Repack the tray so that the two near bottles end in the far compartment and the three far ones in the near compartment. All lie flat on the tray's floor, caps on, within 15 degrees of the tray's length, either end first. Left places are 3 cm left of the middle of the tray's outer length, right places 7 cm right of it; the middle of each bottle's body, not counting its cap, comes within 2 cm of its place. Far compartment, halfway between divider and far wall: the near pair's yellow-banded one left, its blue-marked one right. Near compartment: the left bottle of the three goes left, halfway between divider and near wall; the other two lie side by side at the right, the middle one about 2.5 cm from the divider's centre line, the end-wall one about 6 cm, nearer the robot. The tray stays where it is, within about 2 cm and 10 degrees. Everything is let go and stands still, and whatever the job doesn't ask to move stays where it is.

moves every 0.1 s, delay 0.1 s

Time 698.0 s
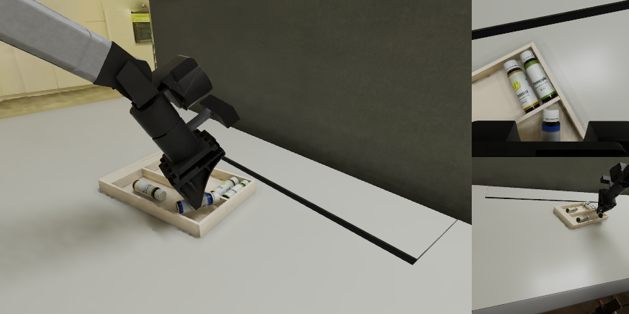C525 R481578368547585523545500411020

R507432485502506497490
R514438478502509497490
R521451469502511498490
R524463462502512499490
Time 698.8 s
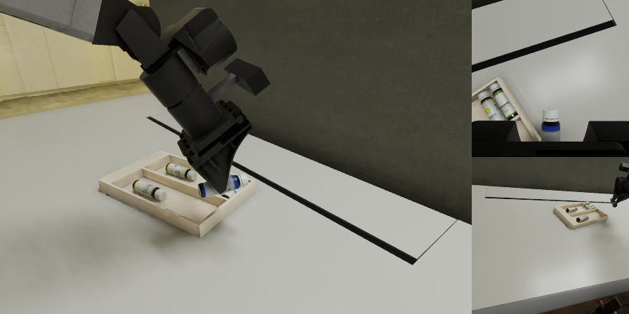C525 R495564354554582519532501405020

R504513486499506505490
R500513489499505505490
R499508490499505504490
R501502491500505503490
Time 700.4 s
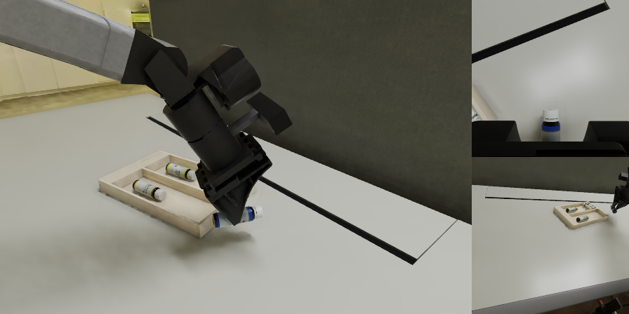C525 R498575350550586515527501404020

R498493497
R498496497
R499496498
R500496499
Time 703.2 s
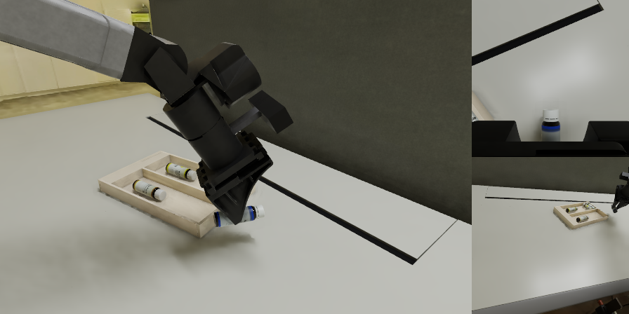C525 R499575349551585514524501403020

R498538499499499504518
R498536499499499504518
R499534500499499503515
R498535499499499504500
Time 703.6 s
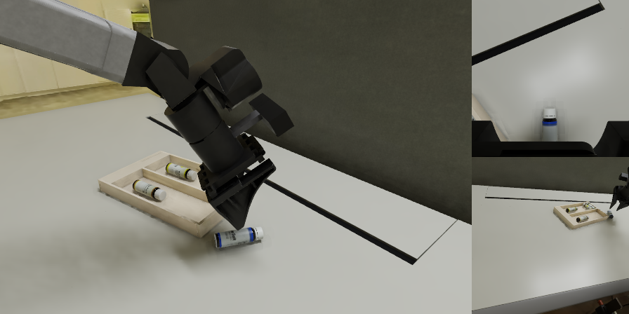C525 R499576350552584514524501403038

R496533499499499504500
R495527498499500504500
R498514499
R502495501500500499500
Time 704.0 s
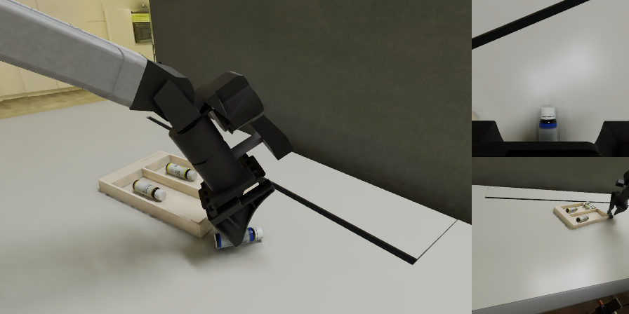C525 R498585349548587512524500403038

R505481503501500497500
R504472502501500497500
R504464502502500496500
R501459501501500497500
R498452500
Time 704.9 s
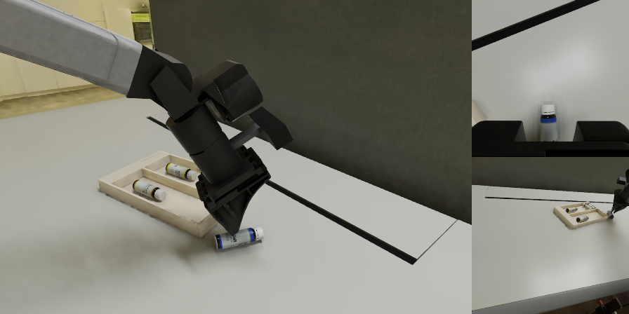C525 R498576348550586513528498404024

R491450529495476493500
R485464539494474495500
R480471547494473495500
R479475550494472495500
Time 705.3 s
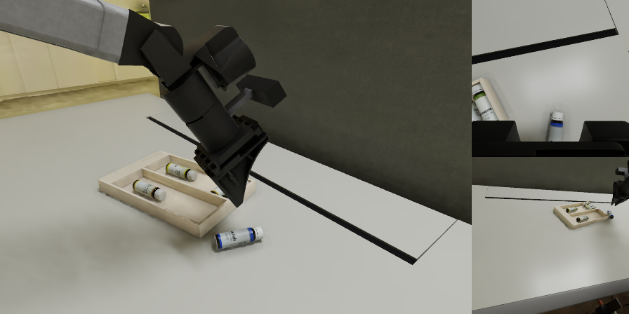C525 R498569357552583520547491412021

R481481547494473495500
R485484542495476494500
R488489531496481496500
R489499524495483497500
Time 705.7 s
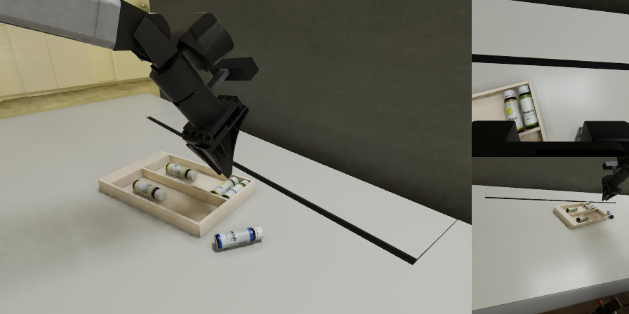C525 R493565370551581528566484426021

R492502520496485497500
R493506519496486498500
R494507519496487498500
R494506517497489499500
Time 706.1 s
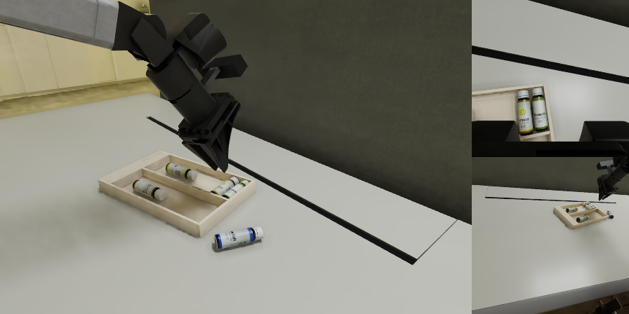C525 R492567374550581531573480435021

R494504516498490499500
R494503514498490499500
R495503514498490499500
R495504515498490498500
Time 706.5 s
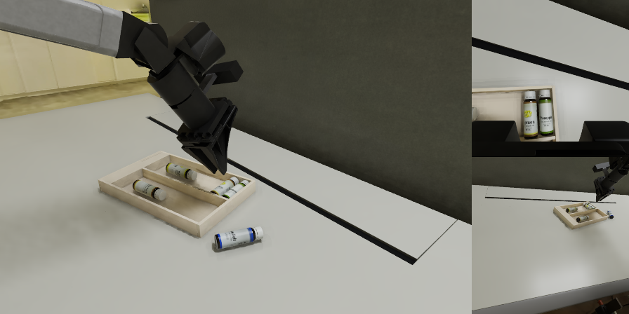C525 R491569376548581532577478440021

R494504515499491499500
R494502513499493499500
R494501511500495500500
R495501509500496500500
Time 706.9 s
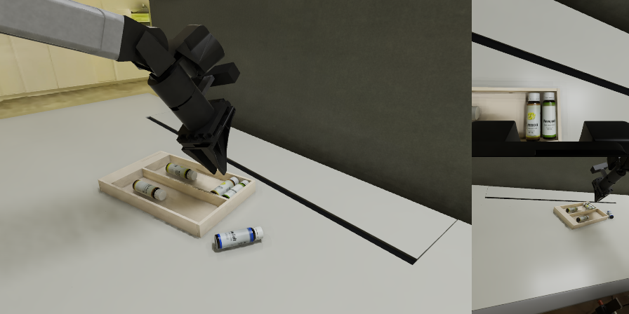C525 R491570378548581533579476444021

R495500508500496500500
R496500508500496500500
R496500507500497500500
R497500506
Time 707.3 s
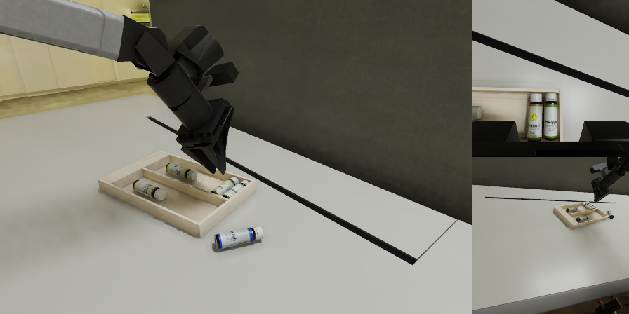C525 R490570379547581534581476446021

R498500503
hold
R501498499
R502498499
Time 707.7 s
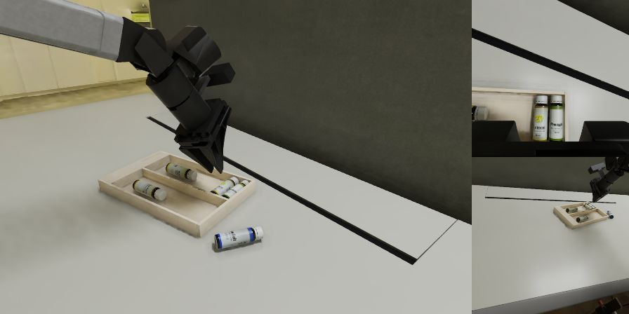C525 R490570380546581535581476447021

R502498499
R501499498
R500501498
R500502497
R500502497
R499502498
R499501499
R499502499
R499502498
R499502498
R499502499
R499502499
R499501499
R499502499
R504507503501500499492
R510512506502500497492
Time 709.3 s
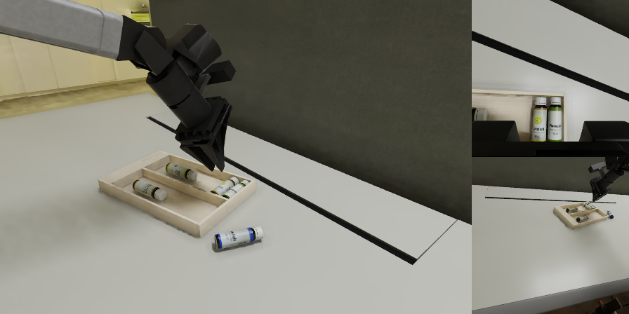C525 R490569380547581535581476447017

R514517509504501495500
R516517511504501494500
R515510511505501494500
R513506510504501494500
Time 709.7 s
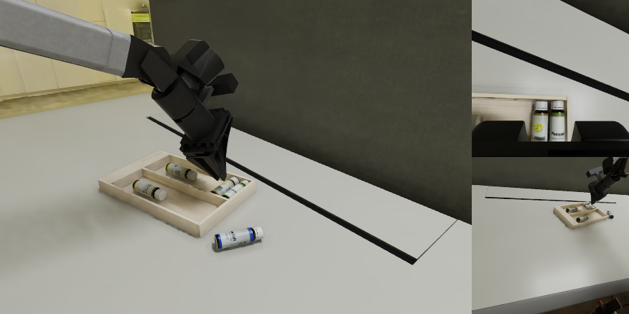C525 R492577382548580536581475447013

R512503508504501494500
R511503507504501495500
R509504505503501496500
R505509503
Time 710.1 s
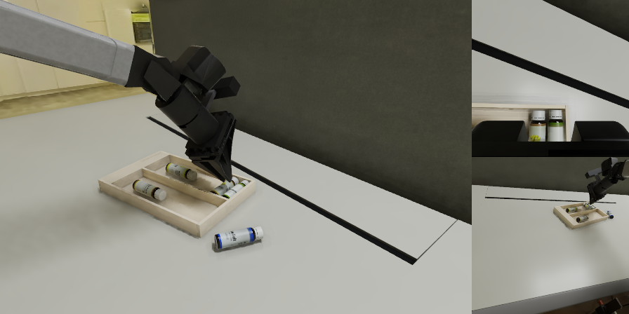C525 R495577384552576539580473446013

R502512501
R501513500
R501512500500501500500
R501509500
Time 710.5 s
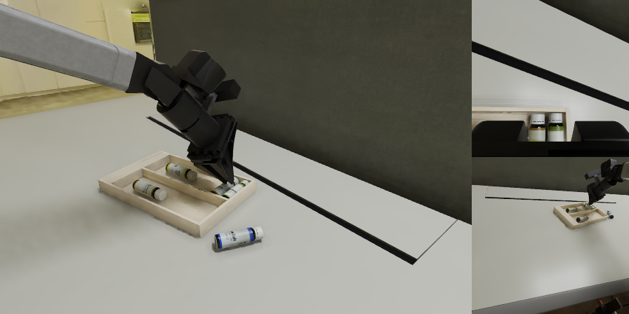C525 R495579384552576539580473446013

R501507500
R501506500
R501506500
R501506500
R500506500
R500506499
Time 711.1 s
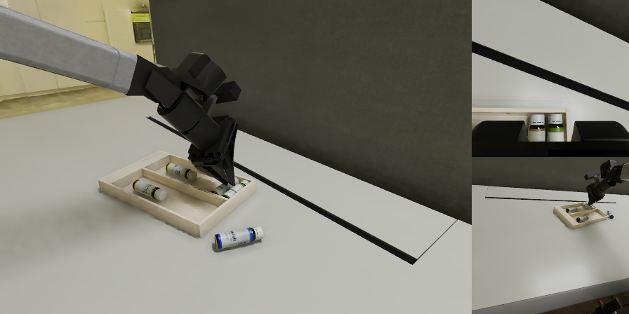C525 R496580384553575539579473445013

R499506499
R499505499
R498505499
R497504499
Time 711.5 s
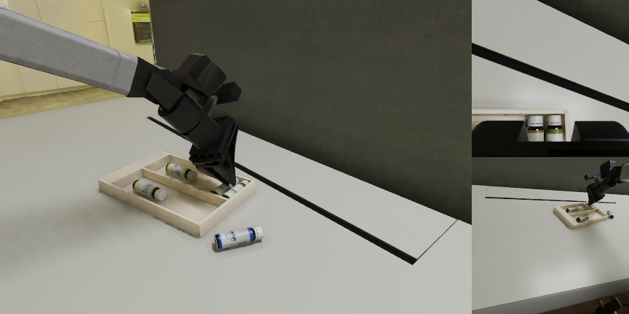C525 R496580384554575539579472445013

R494504501499500503528
R491502503499500503528
R486504505499499504535
R482506507498499506516
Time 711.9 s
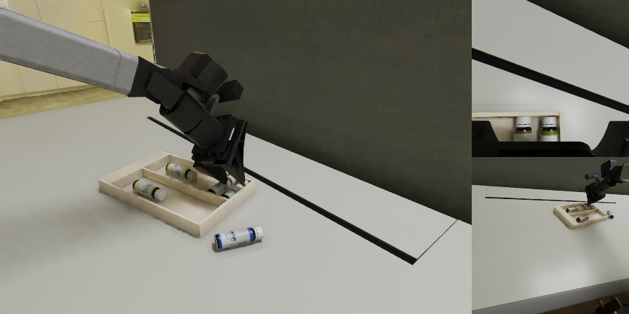C525 R498579384556573538577470444048

R480505507498498506510
R479504508498498506500
R484488509499498504493
R487476508501498502492
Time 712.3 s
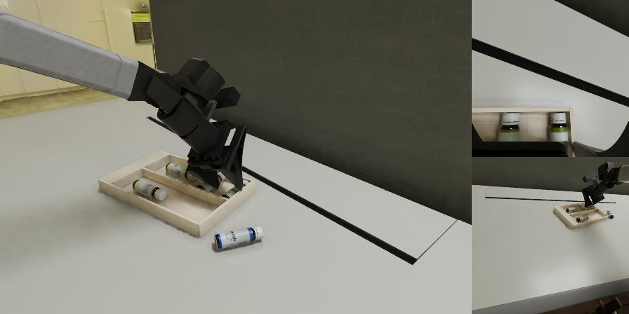C525 R495582385554576536578471444054

R486468508501498502483
R488460509502498501490
R486461507505498504494
R482466506508498508508
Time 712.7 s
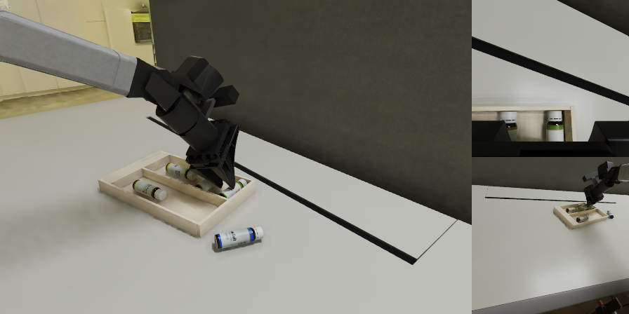C525 R493582384551578535579473445040

R484463506511498509500
R484463503512499510500
R484463502511499510500
R487462500511499509500
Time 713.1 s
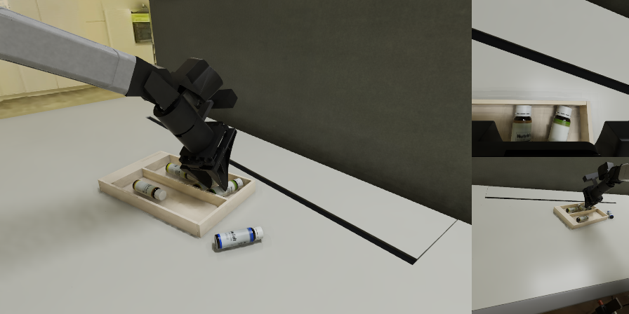C525 R488583385543581541582485444038

R490460501510499506500
R491458502511499506500
R491456503512500506500
R494456503510500504500
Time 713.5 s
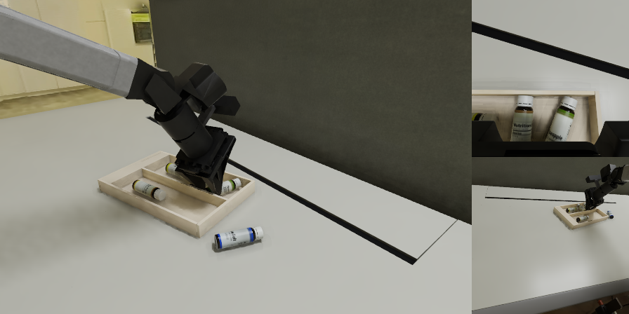C525 R485585384535582545582496443038

R496456503508500502500
R499456504506499500500
R499457504505499499500
R499457503505500499500
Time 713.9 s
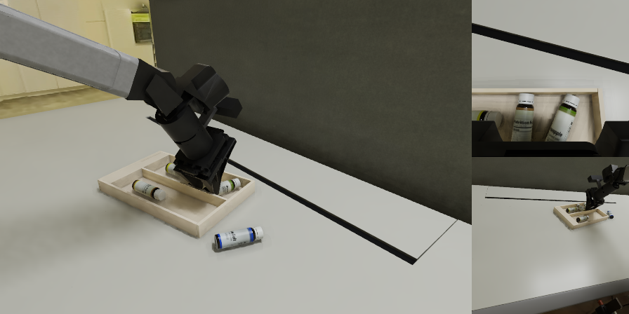C525 R485584384532582548582501443038

R499456504505500498500
R501458503504500497500
R504463504504500496500
R506473504503500495500
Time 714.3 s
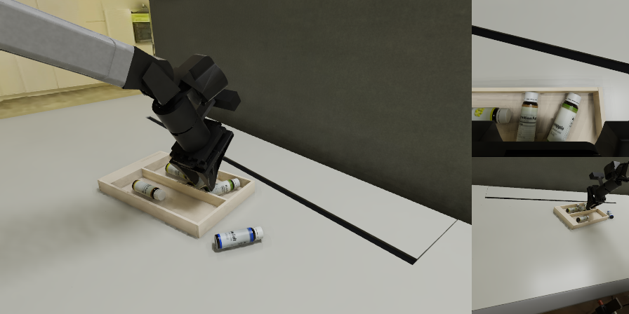C525 R483577384531581550582503443038

R505486502502500497500
R503498500
R502505499
R501506499
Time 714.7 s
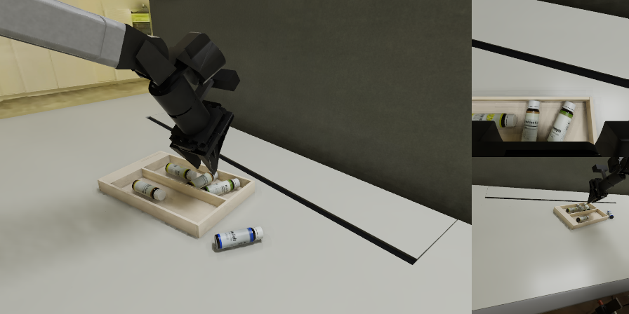C525 R484572385533579552582502443038

R502506499
R501506499
R501506499
R501506500
R501506500
R500505500
R501505500
R501505500
R501505500
R500505500
R501505500
R500505500
R500505500
R500505500
R499505499
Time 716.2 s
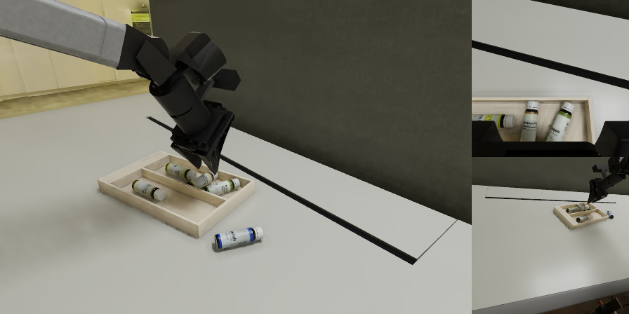C525 R485572385534579552582502443038

R499503499
hold
hold
hold
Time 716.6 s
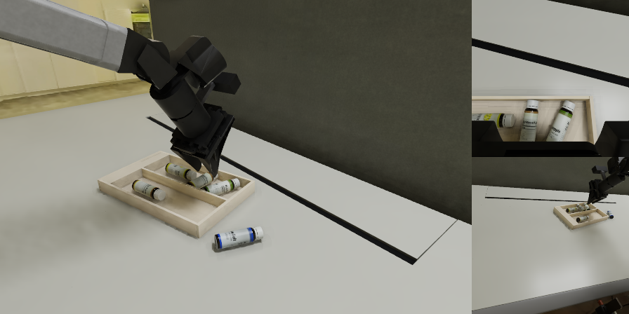C525 R485573385533579552582502443038

R493505512500502499500
R487509521500503499500
R484511525499505499500
R482509530500505499500
R486506525500504498500
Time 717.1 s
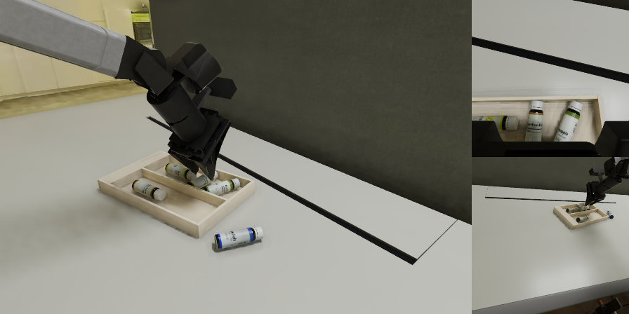C525 R481576390535579551581502442038

R494510515500506499500
R502513505500507499500
R506514501499508499500
R506511500499507499500
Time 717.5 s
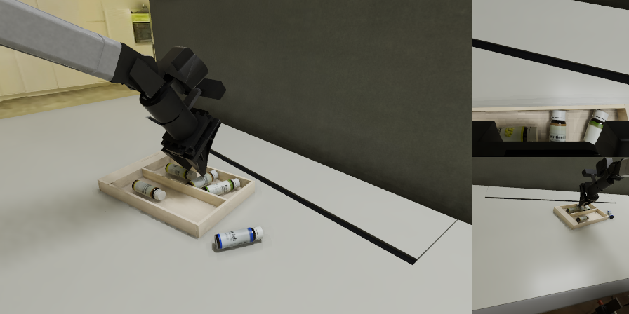C525 R478580395536579550580502440038

R505509500499506499500
R505505502500504498500
R505504504501503498500
R505506504501503498500
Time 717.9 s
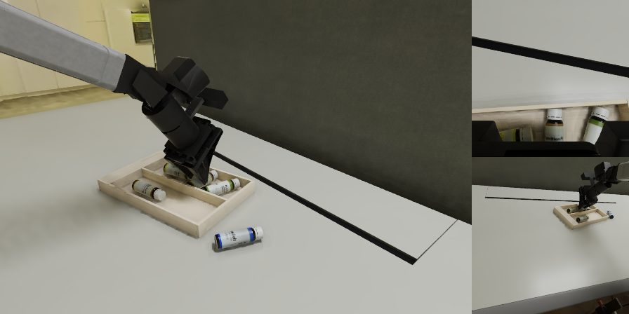C525 R479583394538579549579501438038

R503506502
R501505501
R500504500
R499505500
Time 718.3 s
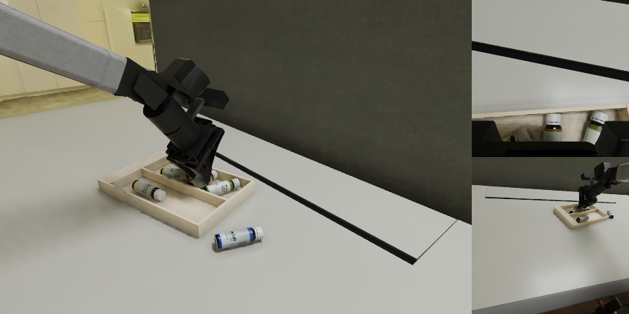C525 R480583395539578549578500438038

R499504500
R499504500
R500503499
hold
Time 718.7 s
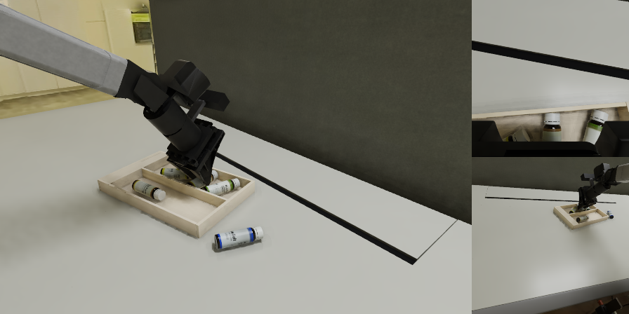C525 R480584395539578548577500437038

hold
hold
hold
hold
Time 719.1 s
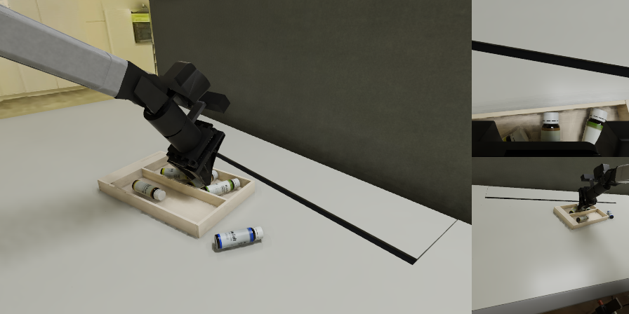C525 R480585394540578548577500436038

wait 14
R500499501500499500471
R500499501500499500471
R500499501500500500485
R500499500500500500490
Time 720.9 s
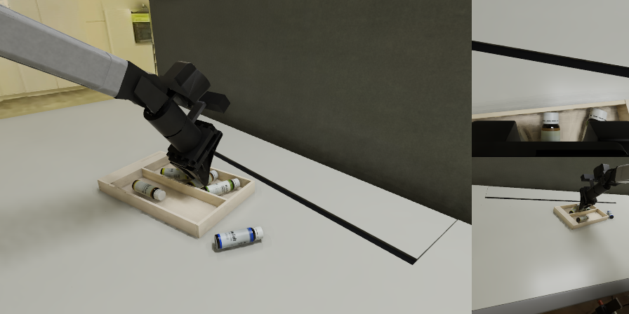C525 R480585394540578548577500436020

R500499500500500500490
R500499500500500500490
R501489501501500499490
R502479502
R502470502502500498490
R502460501502500497490
R503451502503500496490
R503441503504500495490
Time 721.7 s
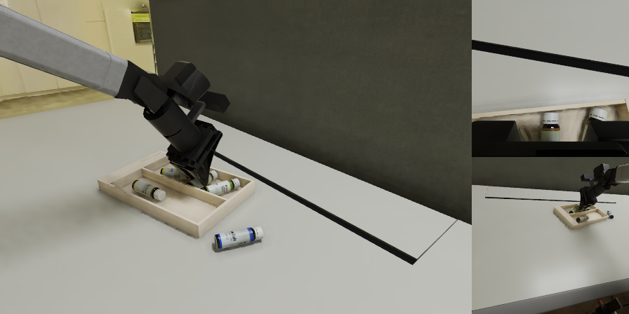C525 R480585394539579547577500436020

R505434504505500494490
R506429505506500493490
R506432504506505494490
R505438502505510495490
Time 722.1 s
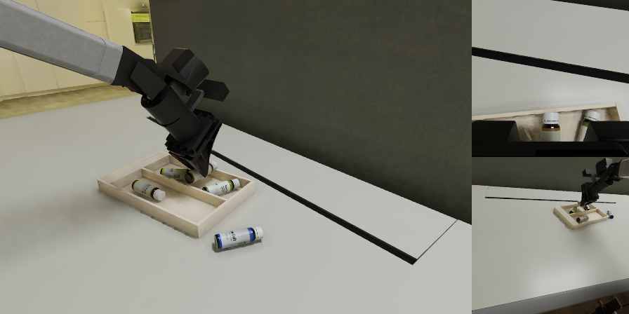C525 R481576395541577549576500436020

R503446499505517497490
R501452496504523499490
R501456493504527500490
R500458489504530501490
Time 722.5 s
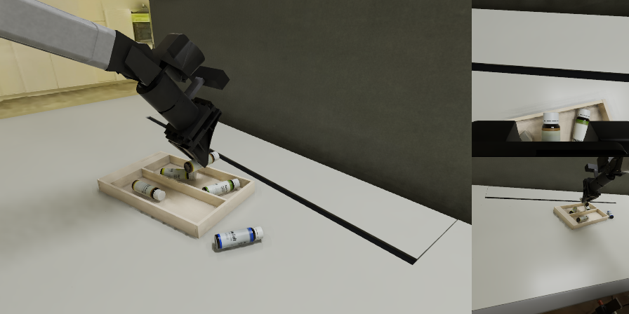C525 R480573394548577541565501424020

R501459486504531500490
R502457484504532499490
R503456483504532498490
R502457483505532498490
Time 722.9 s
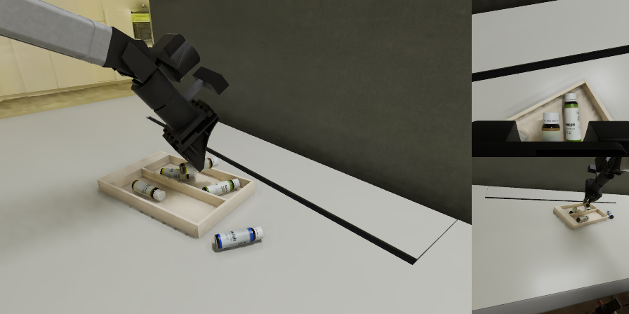C525 R480573390555580525541501409020

R501458483505532497490
R501458483506532496490
R501457484506532495490
R501457484507532495490
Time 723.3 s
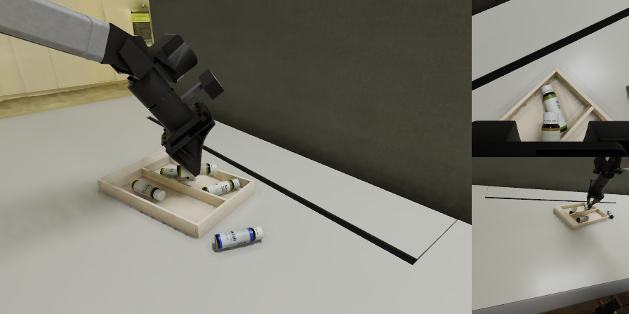C525 R479573385559580509512502401020

R500458483507531494490
R500459483507531494490
R501462484508532493490
R500466484508532493490
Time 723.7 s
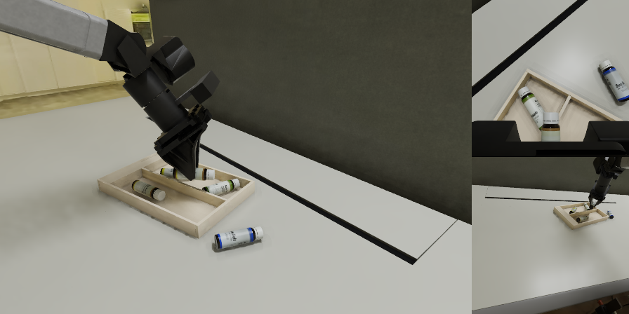C525 R478573379560580493484503401020

R500473487508530493490
R501478490508527493490
R502481492508523494490
R502481495506516495490
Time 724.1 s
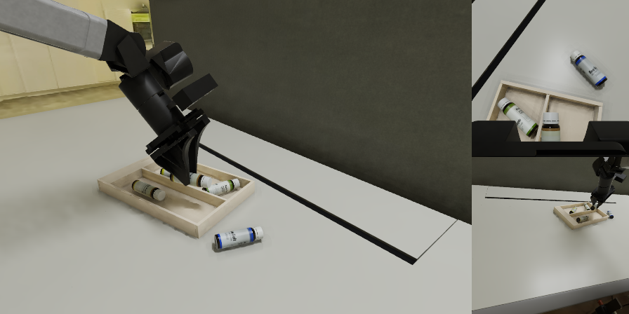C525 R478573376559578481459509409020

R502485497505512495490
R502488497503510496490
R502491497503509497490
R501494497502508498490
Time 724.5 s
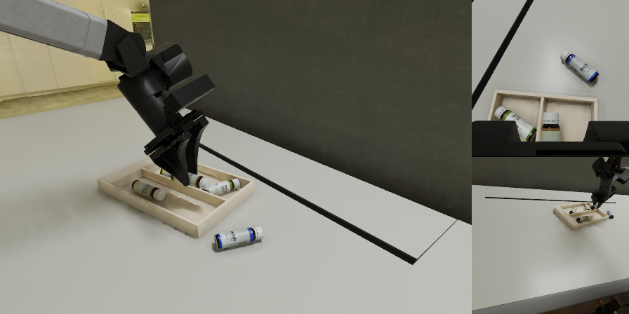C525 R478573375559578478451513414020

R500497497502508498490
R500499497501508498490
R500500497501506499490
R499500497500504499490
